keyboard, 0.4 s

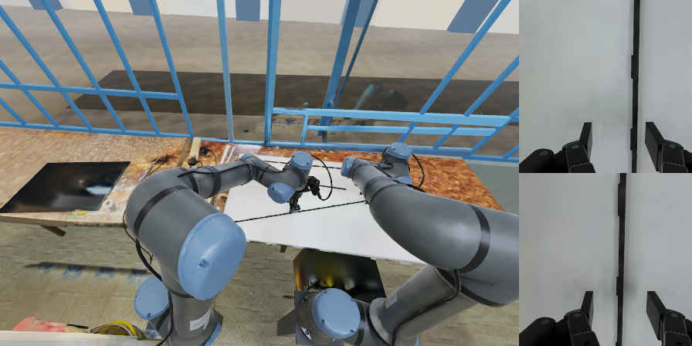R 525 793 519, 3 100 0, 18 -1 -98, 49. L 163 800 472, 2 100 0, 16 -1 -99, 49. Camera 899, 2 77 64, 100 -3 0

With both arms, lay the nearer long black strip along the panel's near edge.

L> a1 f2 s6 q1
